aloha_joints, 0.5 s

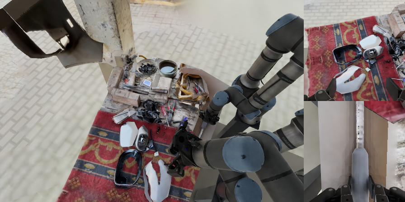R joints -31 -90 -155 -24 90 -31, 250 -117 23, 0 0 -100, 100 -1 0, 32. L joints -45 -52 -110 -85 70 40, 373 333 483, 49 1 -87, 2 -100 0, 88. Camera 361 503 1122, 24 -46 -85, -89 -45 0
[-0.779, -0.912, -1.920, -1.492, 1.222, 0.706, 1.00, -0.540, -1.573, -2.713, -0.424, 1.569, -0.535, 0.36]

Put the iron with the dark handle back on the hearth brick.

[-0.779, -0.912, -1.920, -1.492, 1.222, 0.706, 1.00, -0.558, -1.349, -2.617, -0.744, 1.569, -0.554, 0.00]
